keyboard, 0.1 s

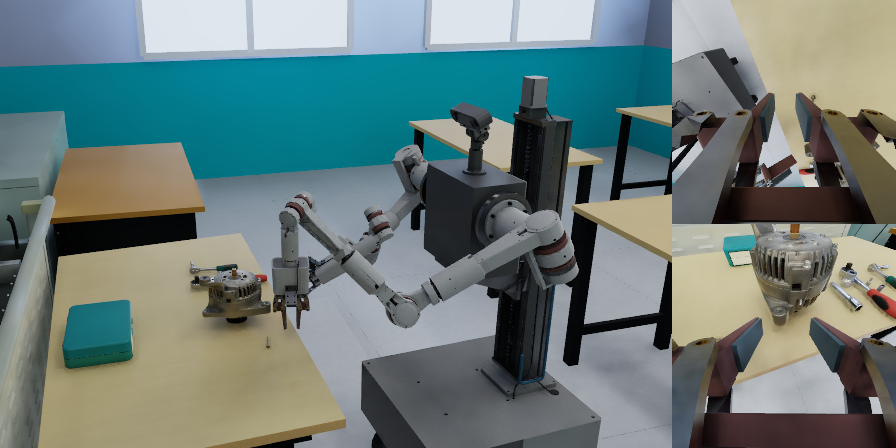R -135 825 1710, -84 55 3, 3 0 100, 54. L -110 815 1523, -2 96 27, -100 0 -8, 24. Base. Camera 913, 0 34 94, 100 0 0

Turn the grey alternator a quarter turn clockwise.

R> d3 r2 w2
